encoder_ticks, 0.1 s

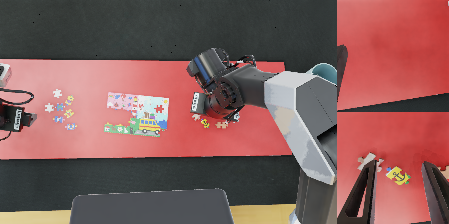R joints 28 119 -67 27 -6 41, 305 -177 35, 2 1 -100, -24 -97 -1, 39. L joints -10 101 -44 7 1 2, 308 272 82, 27 -6 -96, -21 -98 1, 95. Camera 150 -3 852, 19 -9 -98, -4 -100 8
2365,3404,1290,2351,1976,2512,39,1930,3195,1547,2125,2059,2069,95

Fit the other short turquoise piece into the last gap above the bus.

2273,3356,1403,2289,1991,2458,40,1930,3195,1547,2125,2059,2069,95
